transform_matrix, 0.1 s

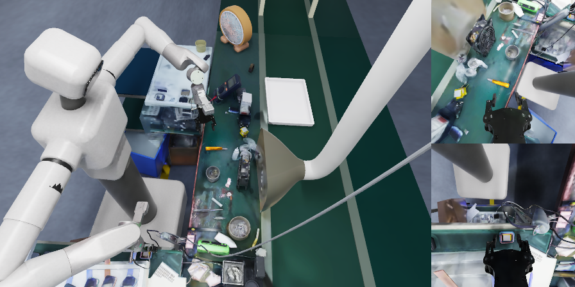R 197 -322 36, -2 7 -100, 100 6 -1, 58. L 385 215 125, 22 -45 -87, -90 -44 0, 57. Camera 488 -525 1099, -5 56 -83, 100 8 0
right matrix: -0.056 0.998 -0.017 0.197 0.996 0.057 0.074 -0.322 0.075 -0.012 -0.997 0.036; gripper: 0.058
left matrix: 0.384 -0.896 0.221 0.385 -0.776 -0.443 -0.449 0.215 0.501 0.001 -0.866 0.125; gripper: 0.057

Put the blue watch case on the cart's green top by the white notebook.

right matrix: -0.055 0.998 -0.008 0.203 0.996 0.055 0.074 -0.320 0.074 -0.004 -0.997 0.062; gripper: 0.059
left matrix: 0.385 -0.896 0.220 0.385 -0.776 -0.444 -0.449 0.216 0.499 0.003 -0.866 0.125
